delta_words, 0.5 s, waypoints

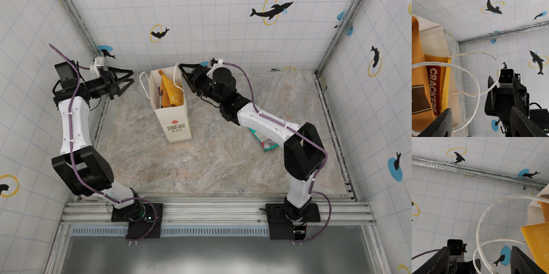R -97 582 595, -75 -2 66, 10 98 14, 44. L -283 579 568, 83 16 54, 26 -96 -12, 44. Camera 943, -3 87 49, 100 3 0

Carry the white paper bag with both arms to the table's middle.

R left 31 up 4 away 23 tipaway 0 close 1 L right 22 down 7 away 14 tipaway 0 open 1
